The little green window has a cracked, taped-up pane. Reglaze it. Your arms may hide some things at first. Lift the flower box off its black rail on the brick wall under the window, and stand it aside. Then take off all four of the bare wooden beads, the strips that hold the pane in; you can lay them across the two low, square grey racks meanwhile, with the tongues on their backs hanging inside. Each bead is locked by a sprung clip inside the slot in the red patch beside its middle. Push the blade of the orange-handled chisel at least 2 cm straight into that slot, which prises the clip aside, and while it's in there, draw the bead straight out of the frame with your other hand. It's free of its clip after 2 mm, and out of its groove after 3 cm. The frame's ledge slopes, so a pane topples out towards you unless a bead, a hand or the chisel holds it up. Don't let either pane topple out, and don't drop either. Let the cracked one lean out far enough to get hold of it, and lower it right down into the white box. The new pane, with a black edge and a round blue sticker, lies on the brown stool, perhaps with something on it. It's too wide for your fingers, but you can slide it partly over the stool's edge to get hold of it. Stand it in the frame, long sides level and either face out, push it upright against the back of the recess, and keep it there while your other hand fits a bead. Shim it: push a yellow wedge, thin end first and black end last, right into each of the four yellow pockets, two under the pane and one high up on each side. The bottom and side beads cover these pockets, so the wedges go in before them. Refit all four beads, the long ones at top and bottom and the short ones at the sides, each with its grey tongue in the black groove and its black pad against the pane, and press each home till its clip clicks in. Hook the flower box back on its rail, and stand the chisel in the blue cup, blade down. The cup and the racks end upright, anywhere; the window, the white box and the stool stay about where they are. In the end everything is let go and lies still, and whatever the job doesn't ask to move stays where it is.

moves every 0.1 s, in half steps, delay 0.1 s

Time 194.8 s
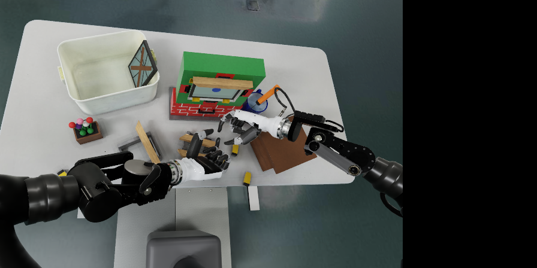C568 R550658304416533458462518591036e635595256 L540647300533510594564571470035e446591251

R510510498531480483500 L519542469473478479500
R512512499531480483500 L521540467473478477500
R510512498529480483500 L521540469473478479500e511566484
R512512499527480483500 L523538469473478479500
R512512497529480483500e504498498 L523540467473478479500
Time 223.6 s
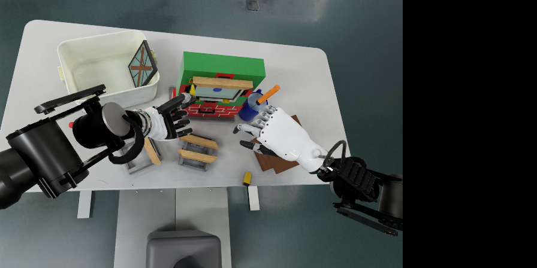C568 R548621292425566493437431536033e652588242 L522628316570495572500600507016e439576245

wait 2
L500500504
L500500508
L502502508500502500490
L504502508
L503502516e514486511
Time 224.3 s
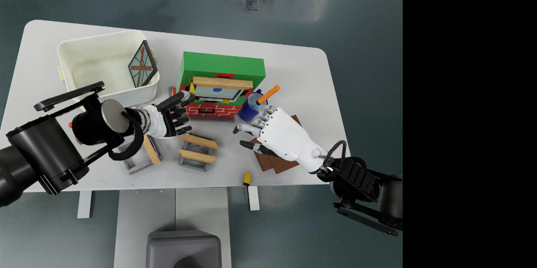C568 R548621292425566493437431536033e652588242 L522628318570495572500600507016e440576246

L503500522e517484515
L505490526
L503492524
L497492528506498500490
L497494520
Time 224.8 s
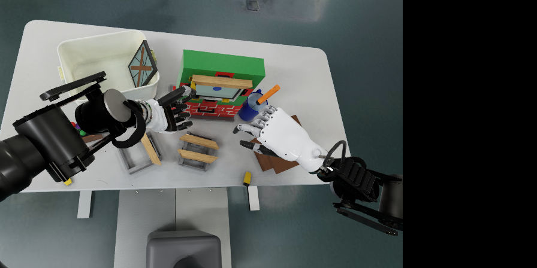C568 R548621292425566493437431536033e652588242 L522629321571496571501600505016e443574249

L495494518
L495494520e510488506
L495494522e512486509
L495492524
L493496520
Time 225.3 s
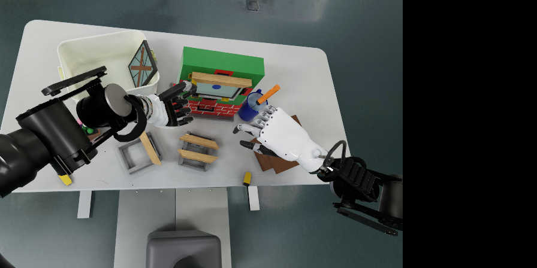C568 R548621292425566493437431536033e652588242 L522628325570494571501600507016e445573250

L502500506
hold
hold
L502502498
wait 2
L500502498504506498490
L498502498506512496490
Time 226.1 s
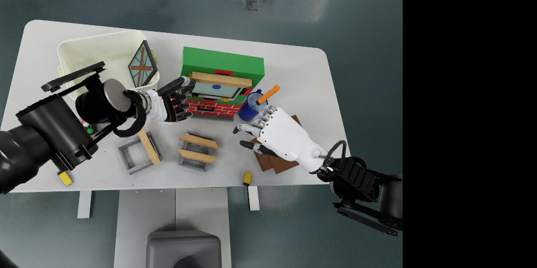C568 R548621292425566493437431536033e652588242 L522628326571493570501600509016e446573251

L494504500506512494490
L492504504508510494490
L492504502508510494490
L492504502506512494490
L492504502506512494490
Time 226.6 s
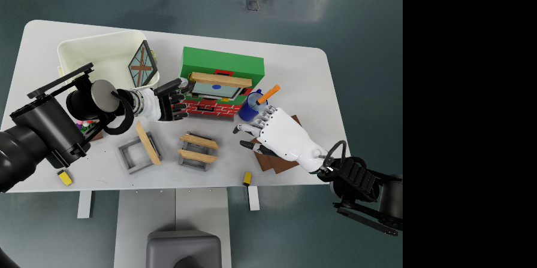C568 R548621292425566493437431536033e652588242 L521628326578485561507599515016e445576251

L494504502508512494490
L498502506504506498490
L500502510e512492509
L500500506
L500500508
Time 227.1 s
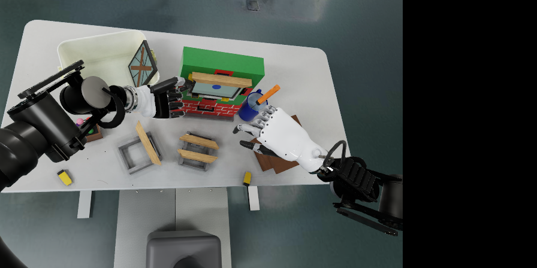C568 R548621292425566493437431536033e652588242 L520629327581481555511598518016e446577252

L499500512
L500500510
L500500508
L498500506
L498500506
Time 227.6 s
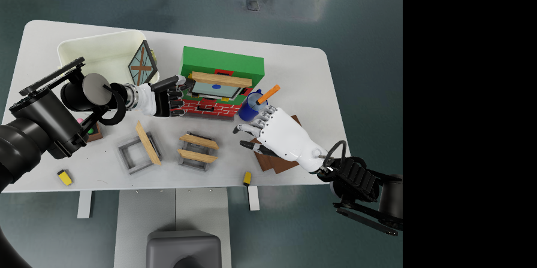C568 R548621292425566493437431536033e652588242 L521628327582481554511598518016e447577252

L498500506
L498500506
L498500506
L498500506
L498500506
L498500506
L498500506
L498500506
L498500506
L498500506
L496500506502496500490
L494500508504496500490
L494500510
L493500514
L493500514
L493500512
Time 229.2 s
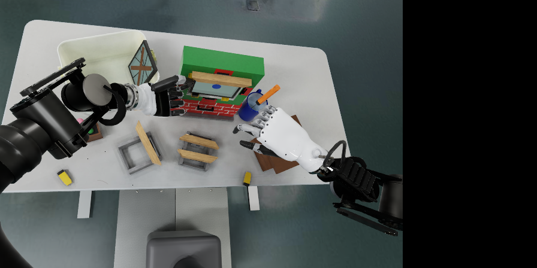C568 R548621292425566493437431536033e652588242 L521629328582480554511598519016e447577253

L494500510
L494500510
L494500510
L494500508
L494500508
L494500508
L494500508
L494500508
L494500508
L494500508
L494500508
L496500506500496500514
L496500504500496500514
L496500504500496500511
hold
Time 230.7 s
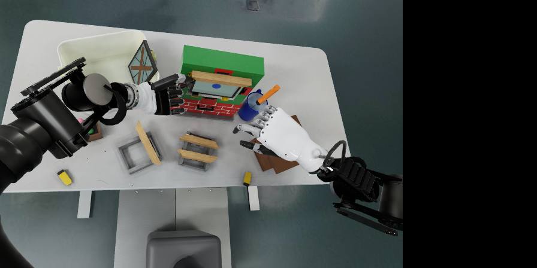C568 R548621292425566493437431536033e652588242 L521628329581480555510598520020e447577253

hold
hold
L496502494
L497502486
L497502488
L494502490
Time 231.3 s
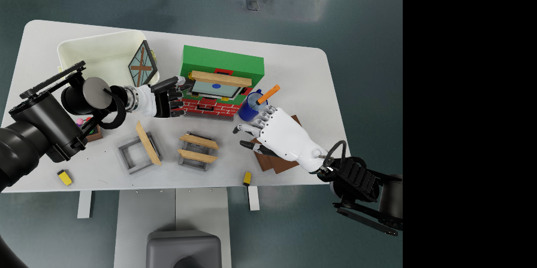C568 R548621292425566493437431536033e652588242 L520629327581480556511597519021e446576252

L494502490
L496502490e498486496
L496502490e500486498
L502492496498492490500
L500496500491480482500
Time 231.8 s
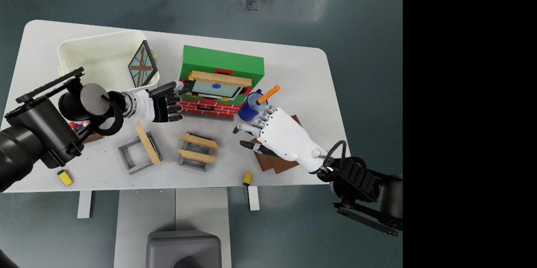C568 R548621292425566493437431536033e652588242 L520629325579479557512597519021e445575250

L498504498487476479500
L498504498487478479500
L498504498487478479500
L498504498487476477500
L500504496487476477500
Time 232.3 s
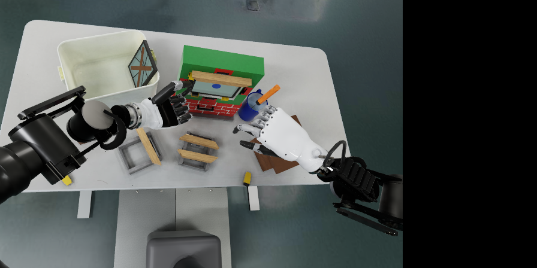C568 R548621292425566493437431536033e652588242 L520628325561472574527595513021e442578248

L500506496487478479500
L500504498487478479500
L500502498487478477500
L500502496493488486500
L500504496
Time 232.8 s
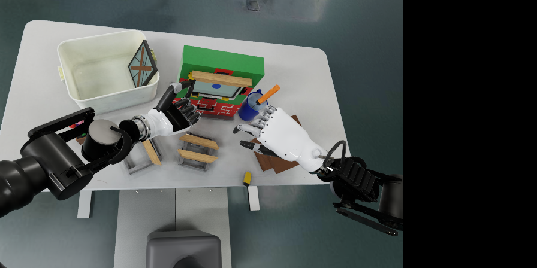C568 R548621292425566493437431536033e652588242 L520628325539472587543590510021e440582247

hold
hold
hold
L500500502500500500476
L500500502500500500476
L500500500500500500495
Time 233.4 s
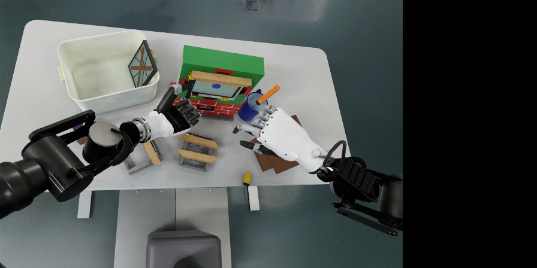C568 R548621292425566493437431536033e652588242 L520628325538472588544589510004e440583247

hold
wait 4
L500500504
L502498508
L502498510
L504498510
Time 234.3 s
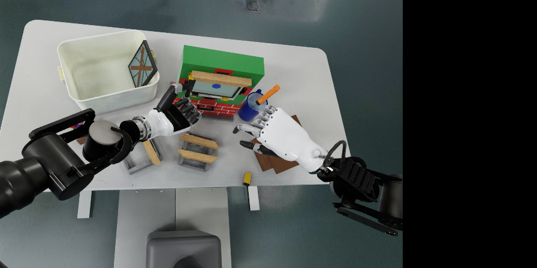C568 R548621292425566493437431536033e652588242 L520628326538472588544589510000e440583247

L502498510
L504498510
L502498508
L502498506
L502498508
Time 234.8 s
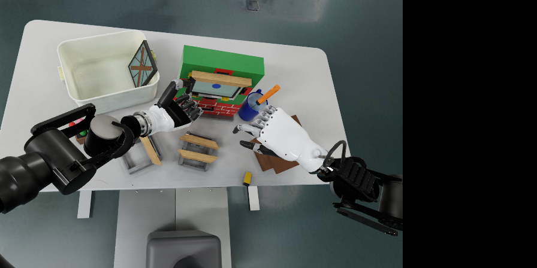C568 R548621292425566493437431536033e652588242 L520628328538472588544589510000e441583248

L502498506
hold
hold
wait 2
L500500506
L501500512
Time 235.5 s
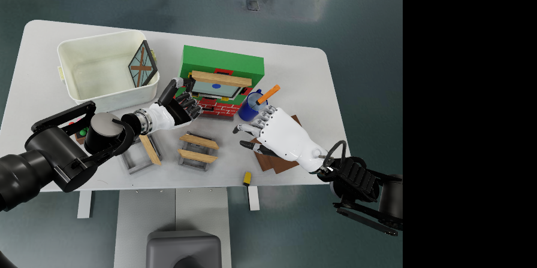C568 R548621292425566493437431536033e652588242 L520628330538472588544589510000e442583249

L502500510
L502500508
L500500508
L500498510
L500498510
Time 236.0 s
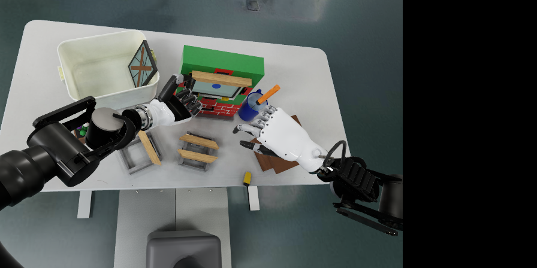C568 R548621292425566493437431536033e652588242 L520627332538472588544589510000e443583250

L502500510
L502500508
L502500504
hold
hold
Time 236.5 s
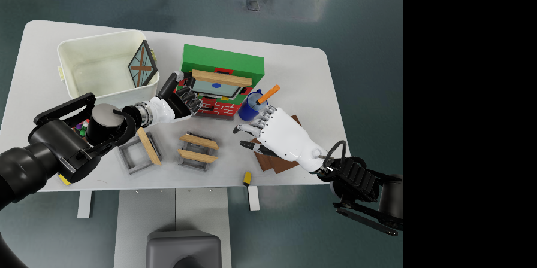C568 R548621292425566493437431536034e652588242 L520627333539472588544589509000e443584250

hold
L501502474500500500540
L502502446498500500540
L511518438486498491524
L524530445477496483507
L520524463483498487500
L526528465483498487500
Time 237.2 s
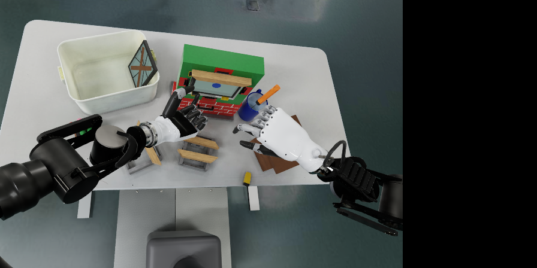C568 R548621292425566493437431536034e652588242 L524631322536478591550587501035e441585247

L532534461475496483500
L528528465481500487500
L529528467483498487500
L536536464477496483500
L532532465481500487500
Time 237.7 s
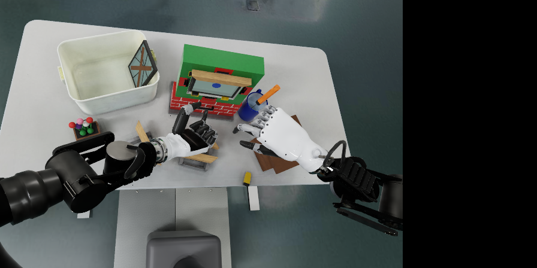C568 R548621292425566493437431536034e652588242 L531637314531491595561579488035e442589248

L531532469480498489500
L540538464475496485500
L536532466481498487500e512540501
L535532468481496487500e512544499
L540544462475496485500
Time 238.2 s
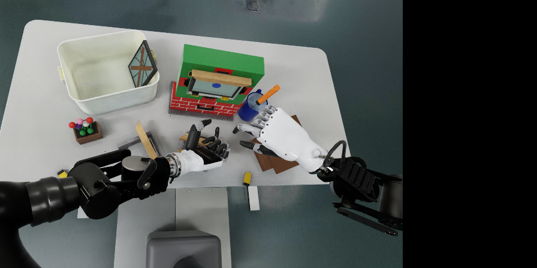C568 R548621292425566493437431536034e652588242 L539645307528504596570568477035e445597249

L536536466481498487500
L535532470481496487500
L542538464475494483500
L535532468481496487500
L533532467479496487500
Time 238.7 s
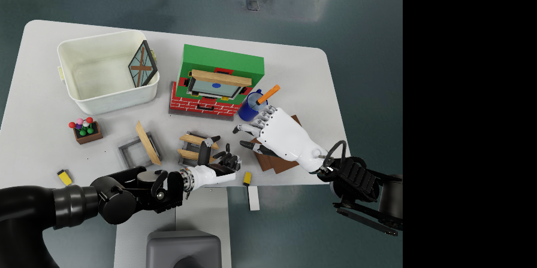C568 R548621292425566493437431536034e652588242 L548654298526520595579553468035e450607249

L540536464475494485500
L533528467480498489500
L534528465479498487500
L538536462475494485500
L532530465480496489500
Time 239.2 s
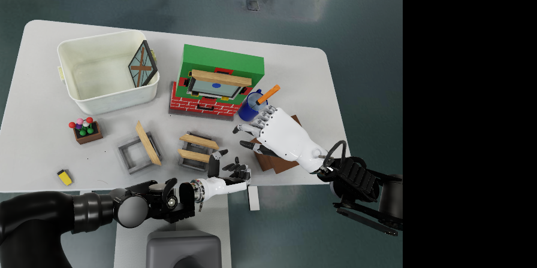C568 R548621292425566493437431536034e652588242 L557661291525535590585536462035e455615248

L534528465478496489500e521546477
L538536464475494485500e525554469
L532536461478496489500
L532530465480496489500
L531528469478494489500
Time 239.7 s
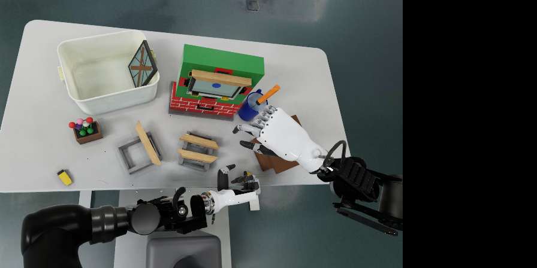C568 R548621292425566493437431536034e652588242 L565669283526549583590520460035e460625243

L531528467480496489500
L521516479488498493500e515532469
L517516483490498496500e511532466
L515520479488496495500
L515516481488498495500
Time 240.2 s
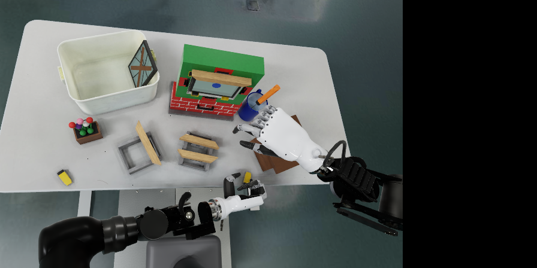C568 R548621292425566493437431536034e652588242 L571674277527557578592508461035e465632237

L513510487492498496500
L509508488494498496500
L508508490494498496500e507516478
L506508492e507516478
L507510488494498500500
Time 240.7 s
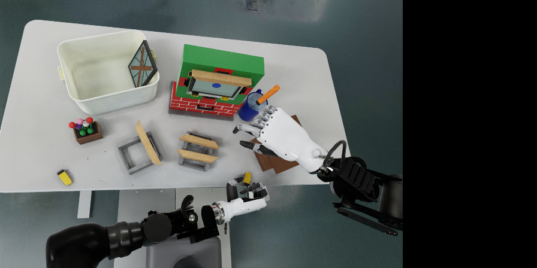C568 R548621292425566493437431536034e652588242 L573676275528560575593503463035e467635234

L506508490494498498500
L506506492
L502504494
L502502496
hold
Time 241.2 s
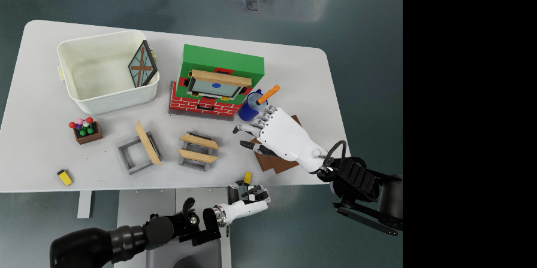C568 R548621292425566493437431536034e652588242 L575677273528562573593500464035e469637232

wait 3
L498514504
L500522508
L502522506
L502514502
L502512502
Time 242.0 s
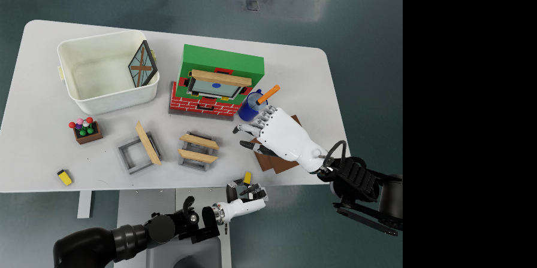C568 R548621292425566493437431536034e652588242 L574681275528562573593501464035e470637232

L502512502
L502510502
L502510502
L502510502
L502510502e504506490
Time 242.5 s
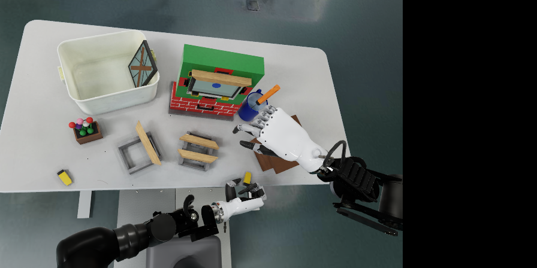C568 R548621292425566493437431536034e652588242 L575683276528562573593501464035e471638232

L500504500e502506490
L500504498
hold
hold
hold
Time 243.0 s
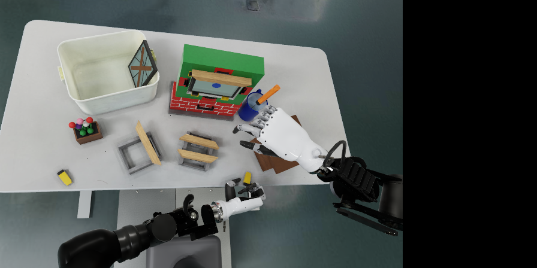C568 R548621292425566493437431536034e652588242 L575684276528562573593500464035e472638231

L500500500498500500462
L500500500498500500462
L500498500500500500487
L500498498500500500487
L500500500500500500487
